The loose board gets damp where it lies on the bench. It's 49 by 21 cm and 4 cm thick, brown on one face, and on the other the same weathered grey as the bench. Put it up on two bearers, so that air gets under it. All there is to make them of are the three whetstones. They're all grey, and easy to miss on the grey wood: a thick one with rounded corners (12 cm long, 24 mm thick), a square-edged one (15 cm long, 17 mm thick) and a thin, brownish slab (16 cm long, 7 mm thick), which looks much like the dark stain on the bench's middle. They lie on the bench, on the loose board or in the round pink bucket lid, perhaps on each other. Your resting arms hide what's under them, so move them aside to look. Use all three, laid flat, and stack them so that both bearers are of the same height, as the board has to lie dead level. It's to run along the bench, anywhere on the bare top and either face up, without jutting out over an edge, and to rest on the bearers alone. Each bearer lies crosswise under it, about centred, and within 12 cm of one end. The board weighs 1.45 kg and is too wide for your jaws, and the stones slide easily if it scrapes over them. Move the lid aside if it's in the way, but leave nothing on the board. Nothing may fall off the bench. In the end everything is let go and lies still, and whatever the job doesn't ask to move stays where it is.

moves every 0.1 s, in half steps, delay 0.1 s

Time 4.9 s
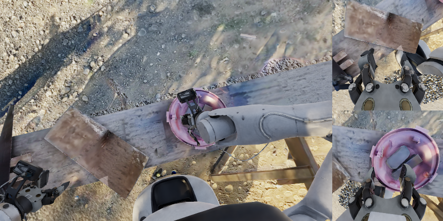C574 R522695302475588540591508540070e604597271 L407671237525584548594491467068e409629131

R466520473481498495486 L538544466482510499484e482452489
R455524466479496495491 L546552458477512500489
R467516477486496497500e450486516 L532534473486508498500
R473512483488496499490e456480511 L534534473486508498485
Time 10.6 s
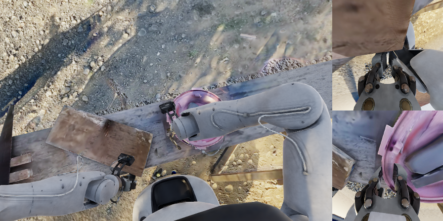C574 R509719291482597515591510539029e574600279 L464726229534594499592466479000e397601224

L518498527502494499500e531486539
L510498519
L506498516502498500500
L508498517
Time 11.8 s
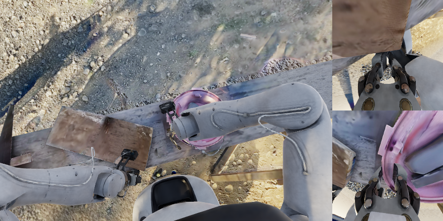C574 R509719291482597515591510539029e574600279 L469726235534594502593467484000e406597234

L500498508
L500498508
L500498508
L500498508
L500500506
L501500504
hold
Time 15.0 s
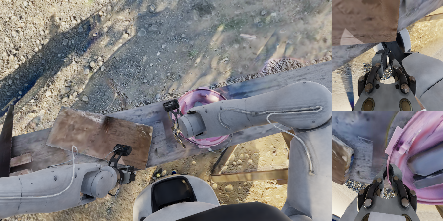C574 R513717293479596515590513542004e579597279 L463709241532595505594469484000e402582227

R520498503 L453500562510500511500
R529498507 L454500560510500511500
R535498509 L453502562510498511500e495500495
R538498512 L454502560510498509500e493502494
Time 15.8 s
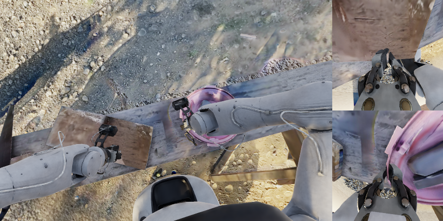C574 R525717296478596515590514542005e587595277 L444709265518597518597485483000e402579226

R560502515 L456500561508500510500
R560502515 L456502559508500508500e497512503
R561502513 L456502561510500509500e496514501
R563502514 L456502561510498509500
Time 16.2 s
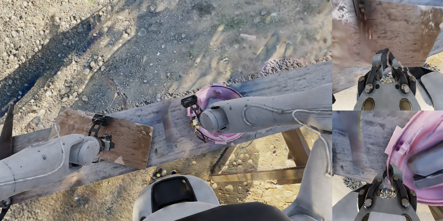C574 R535717298478596515589514542005e593593275 L435710277511596524598493483000e403580228

R563502514 L456500561510498511500
R563502514 L458500561510500511500
R564502514 L458500561510500511500
R564502516 L458500559508500510500
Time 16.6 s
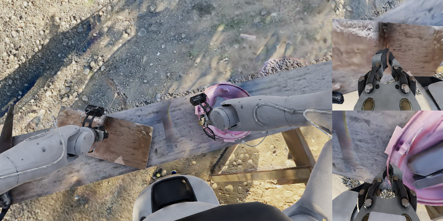C574 R545717300477596515589514543005e599591272 L425710289504595531599501484000e404583230

R564504516 L458502559508500508500
R564504516 L458502561510500509500e503522511
R564504514 L458502559510500511500
R566504515 L458500559508498510500
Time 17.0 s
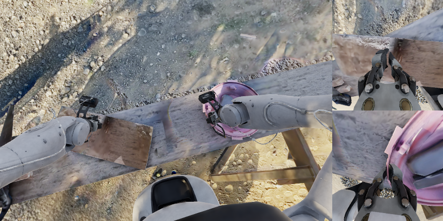C574 R554717303477596515589515543005e604590270 L416710300497593536598509485000e406586232

R566504515e534502482 L458500561508500510500
R568504515e534504482 L458500561510500511500
R500500500500500500497 L500500500500500500500
R500500500500500500497 L500500500500500500500
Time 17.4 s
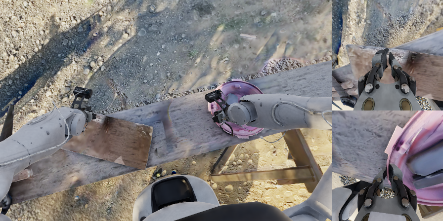C574 R562717305479596516590513541005e607590268 L410710308492591540598515486000e408589235

R481500485497492503497 L494500507
R500500494 L491498512
L504500501
L503500503
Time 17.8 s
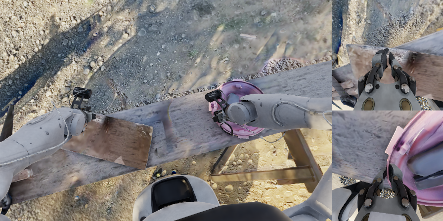C574 R559717304477596514589515544005e608590268 L409710309491591540598515487000e408590235

L503500503
R505492497 L490498524503502503500
R507486498 L477498544507502506500
R515486506 L468498560510500509500
R522490512 L467498564510500509500
R537496516 L470498562510502509500
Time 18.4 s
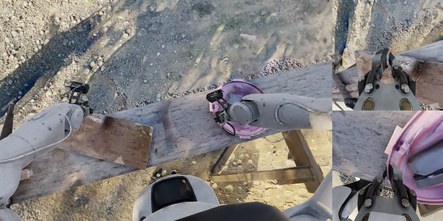C574 R562716303477596513588516545004e609589266 L402710319486588545597521488000e411594237

R549496519502504499497 L471498557508502508500
R557498521502506499497 L485500533505500503500
R555498520 L499500512
R555498518 L504502501
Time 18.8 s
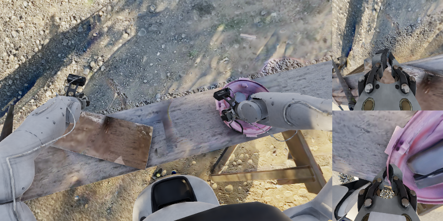C574 R571716305477596513589515544004e613588264 L398710326483586549596525489000e413598240

R555498518503504497497 L503500503e514494510
R557498521 L503500503e516494510
R555498520 L501496502
R555498520 L500496502
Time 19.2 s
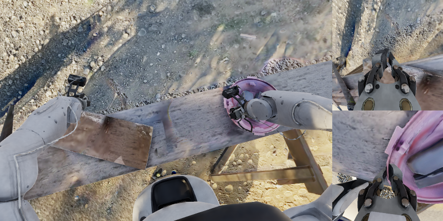C574 R581716308478597514589514543004e616588261 L399710326483586549596525489000e415598240

R555498518502504499497
R557496519
R557496519501504496497
R557498521503504497497
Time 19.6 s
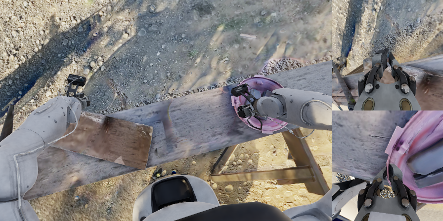C574 R591716310479597514590514542004e619589259 L399710326483586549596525489000e415597241

R555498520 Le513496507
R555498518502504499497 Le515496508
R555498518
R547498516
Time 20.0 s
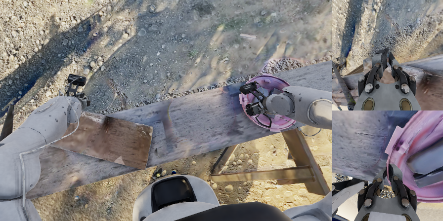C574 R601715313479597515590513541004e620590258 L399710326484586549596525489000e416597241

R542500515
R532504510
R527508509
R523508508
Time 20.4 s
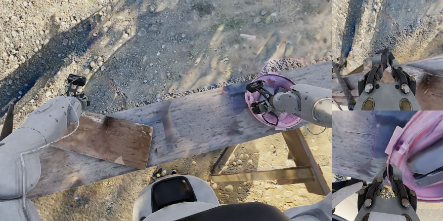C574 R607716314480597515590513541004e621591257 L399710326484586549596525488000e417597242

R520508509
R513504507502502499526 Le511498507
R507502506502502499526 Le511498507
R503500503500502498520
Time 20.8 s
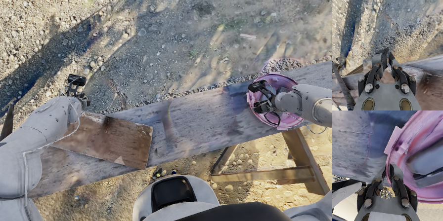C574 R609717315480597516591512540026e621593257 L399710326484586549596525488000e417596242

hold
hold
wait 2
R500474502
R501450502
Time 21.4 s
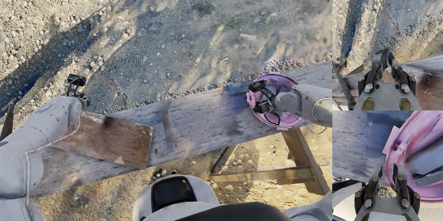C574 R609716315481597515591511540029e622591256 L399710326484586549596525488000e418596242

R510432511504506501500e526468461
R521428514504510499500e528470456
R514454512504508501500
R522478518506518500511
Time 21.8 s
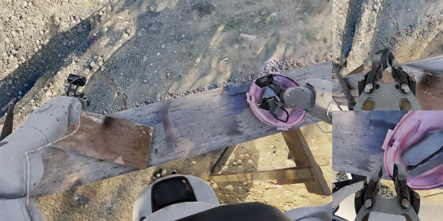C574 R612704317482597518593510536029e626587251 L399710326484586549596525488000e418596242

R539492518507530498511
R548492521507534496515
R551492525509534496509 Le511498507
R551494525509534496513 Le513498507
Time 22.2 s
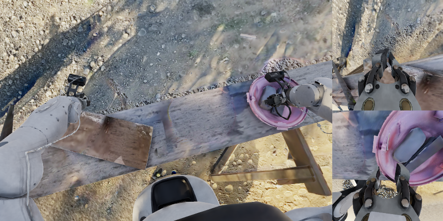C574 R621702321490596526599506515047e627587248 L399710326484586549596524489000e418596242

R554496524507534496509
R553494526507534496513
R551494527509534496509
R551496525509534496513
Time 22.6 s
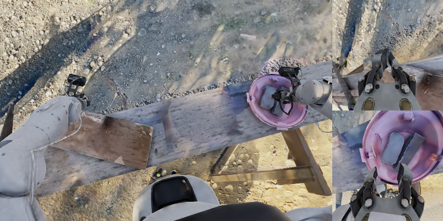C574 R632701326501595532599503490062e629588247 L399710326484586549596525488000e419596243

R548498523507532496509
R531498514505520497506
R524498510505516497509
R526498511505518497508
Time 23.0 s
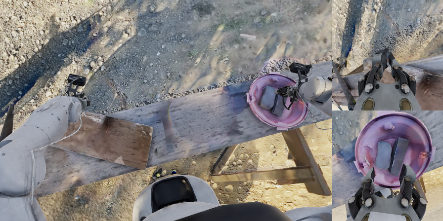C574 R639700329509593535596501473073e629590247 L399710326484586549596525488000e419596243

R526500513504516499505
R522500512504514499500
R517500506502510499500 Le511498505
R511500505502508499505 Le513498505
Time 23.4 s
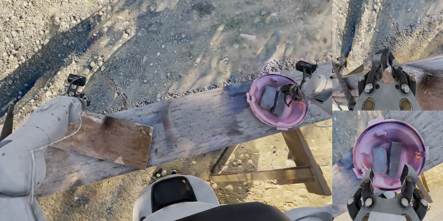C574 R643700331513592536593501464078e629591248 L399710326484586549596524489000e420596243

R511500505502508499505
R511500505502506500500
R511500505502506500500
R511500505502506499500
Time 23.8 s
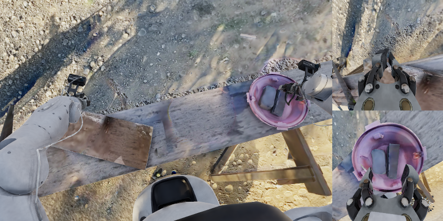C574 R645700332515592536591501460083e629592248 L399710326484586549596525488000e421595244

R511500505500506498500
R507500504
R503500503
hold
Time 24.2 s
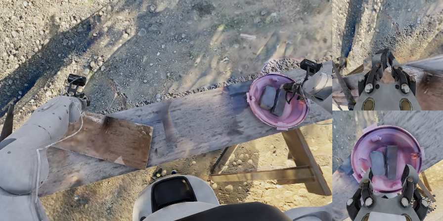C574 R647700332517592536590500457083e628592249 L399710326484586549596525488000e421596244

hold
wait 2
R505516503500500500495 L500522500
R513532505500500502495 L500542500
R517544504498500500489 L501560496
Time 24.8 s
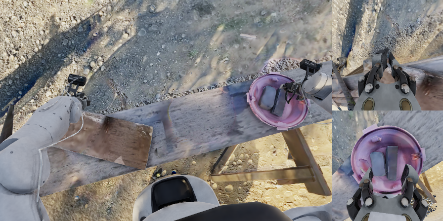C574 R647703333516592536590501457079e627594251 L398713327483586549596525489000e421599244

R520548503496500499492 L502560499
R518548503496498499488 L500544494
R522548503496500499492 L499528487
R520548503498500500489 L496512484
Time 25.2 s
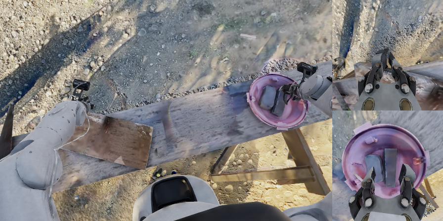C574 R651711335515592535590501457065e624600256 L399721326484586549596525488000e422606244

R518546503498498500493 L490508481
R513530499 L486504476500496502500
R507512498 L480504472498492501500
L474506463496490501500
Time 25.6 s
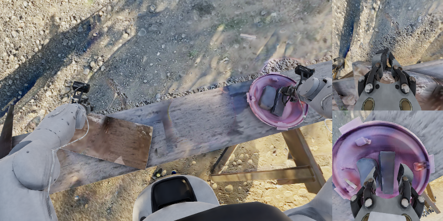C574 R653717335515593534591500458058e622606259 L398722323483585550596525490000e420605244

L470508455498490501500
L469508451498488501500
L468510448496488501500
L471512451496488499500
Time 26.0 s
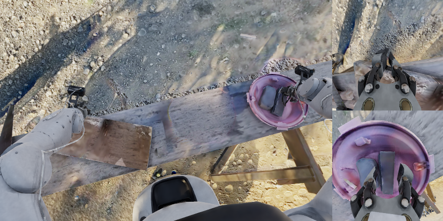C574 R653717335515593534591500458058e621606259 L393721317480585549597525497000e418602242

L469510451496488499500
L470510449494488500500e491488496
L470510449494488500500e493488496
L474510450496490501500
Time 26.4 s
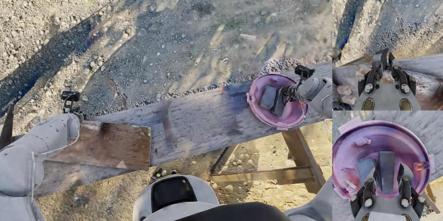C574 R653717335515593534591501458058e621606259 L389721311477585547597524503000e415599241

L474510450496488501500
L470510447496488501500
L472510449496488501500
L472510449496488501500
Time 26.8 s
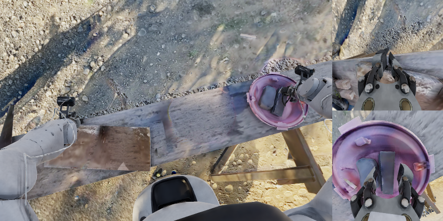C574 R653717335515593534591501458058e621606259 L385721305474585546596525510000e413597239

L472510449496488501500
L472510449496488501500
L472510449496488501500
L474510450496488499500
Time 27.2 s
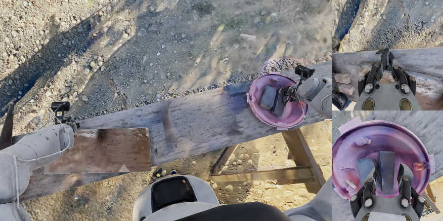C574 R653717335515593534591501458058e621606259 L381721299470585544595525517000e410596237

L474510450496488499500
L474510450494488500500
L475510452494488500500
L477510453496488501500
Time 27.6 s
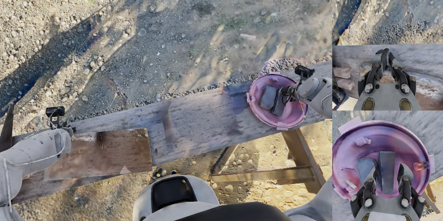C574 R653717335515593534591501458058e621606259 L377722293468585541594524523000e408594235

L475508452496488499500
L481498468496492499500
L485488488
L488472497
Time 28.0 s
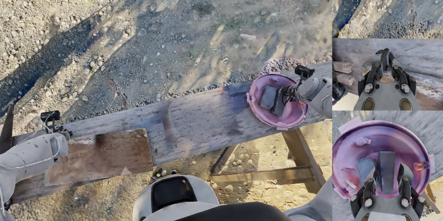C574 R653717335515593534591501458058e621606259 L374721288466586539593525527000e406592233

L488460499
L484446490500500498514
L481436479501500496508
L483446479500498498505
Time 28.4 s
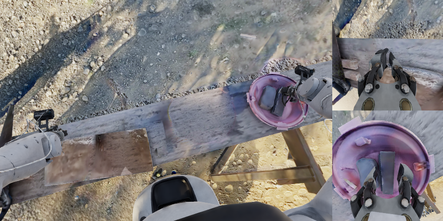C574 R653717335515593534591501458058e621606259 L371711286467586539593523527008e404585229

L483464463502494486524
L479476443503492474525e450472429
L475484450503492482518e459484442
L481486454503492480531
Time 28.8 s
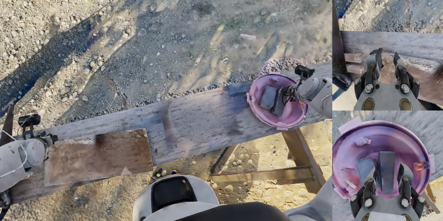C574 R653717335515593534591501458058e621606259 L367705278476589539594512532030e398578220

L485486447503492474529
L474488448503490482519
L480490458504492484531
L487490462503494482528
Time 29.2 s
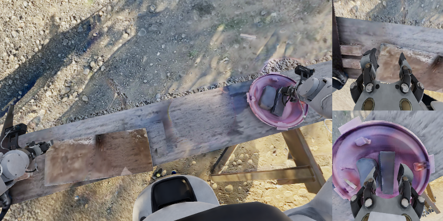C574 R653717335515593534591501458058e621606259 L365703270488591540593496536067e393576210

L482492458500494485518
L483492469501496490500e482502458
L489494479502496492500e486504465
L494496484502496492517
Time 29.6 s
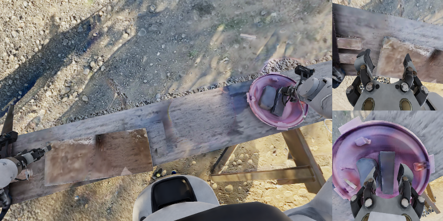C574 R653717335515593534591501458058e621606259 L363701263495591540592488539085e390576203

L493496486501498494517
L491498485501498494512
L493498486
L495498488499498496500
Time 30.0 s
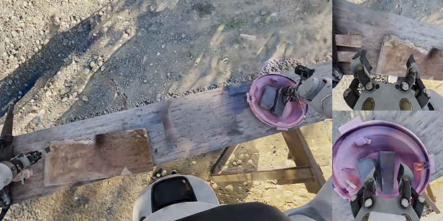C574 R653717335515593534591501458058e621606259 L361700260498591541591484539102e389576200

L497498489
L495498488501498496500
L497498489
L496500493
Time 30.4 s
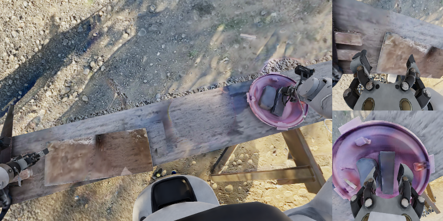C574 R653717335515593534591501458058e621606259 L361700259500591542590482540102e388576199

hold
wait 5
R500508500
R500514502
R500518500
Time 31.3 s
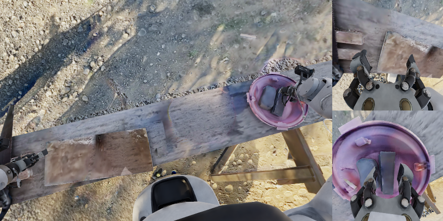C574 R653718335515593534591501458058e621607259 L361700258500591541590482540102e388576198

R502518500
R502516499
R500516498
R500514498
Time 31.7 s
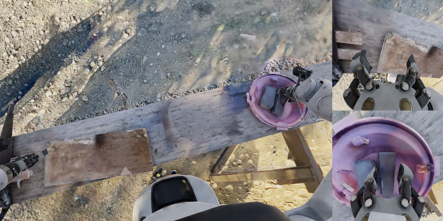C574 R653721335515593534591501458058e620609260 L361700258500591541590482540102e388576198

R501512496
R503510495
R501510494
R501508494500502500495
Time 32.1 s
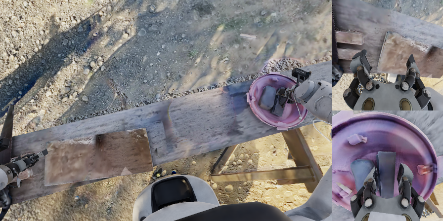C574 R653723335515593535591501458058e620610260 L361700258500591541590482540102e388576198

R500506492500502500495
R500506492498500500460
R502504492498500500460
R504504493498500500460
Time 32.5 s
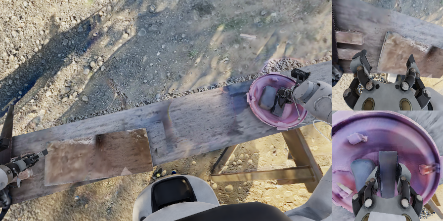C574 R653723335515593535591501458048e620610260 L361700258500591541590482540102e388576198

R504504493498500500460
R504504493498500500460
R504494493
R504486493
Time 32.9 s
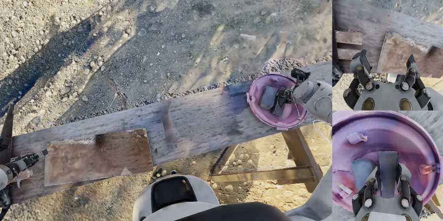C574 R653723334515593534591501458048e620609260 L361700258500591541590482540102e388576198

R504470499
R503458503
R503444505
R501434504
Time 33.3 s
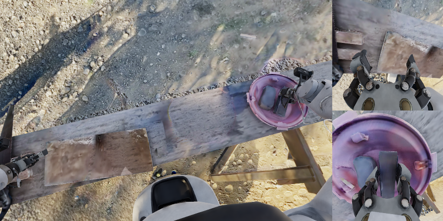C574 R653716333515593533591500459048e623604257 L361700258500591541590482540102e388576198

R500434506
R500438506
R501462504
R501484504
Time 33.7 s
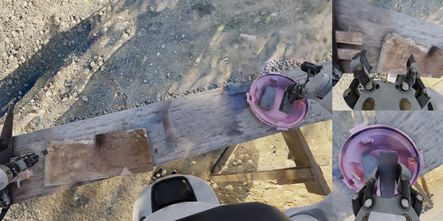C574 R653706334515593534591501458048e626598254 L361700258500591541590482540102e388576198

hold
hold
hold
hold
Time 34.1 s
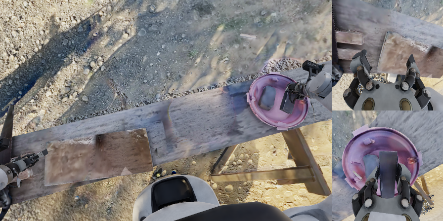C574 R653705334515593534591501458048e626597253 L361700258500591541590482540102e388576198

R474500496500494500490
R447502491500488500490
R424502489501486502490
R424500489502484500490
R424500489500484500490
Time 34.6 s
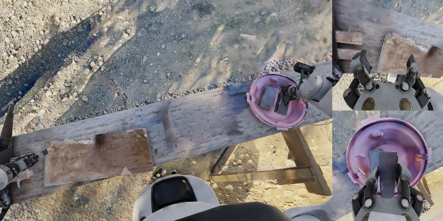C574 R642706331512593535594500467048e627594251 L361700258500591541590482540102e388576198

R422500488500484502490
R422500490501482502490
R422500488502482500490
R423500487500484500490
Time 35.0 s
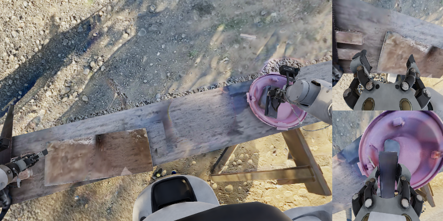C574 R627707329508593537597500478048e627592251 L361700258500591541590482540102e388576198

R422500488500484500490
R424500489500482500490
R420498490500482502490
R420498490500482502490
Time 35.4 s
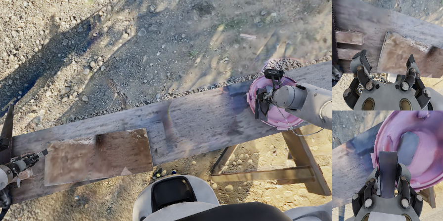C574 R612707326504593536599500489048e625590252 L361700258500591541590482540102e388576198

R422500490502482500490
R423502487500482500490e491500512
R421504484500482500490
R419502486500484502490
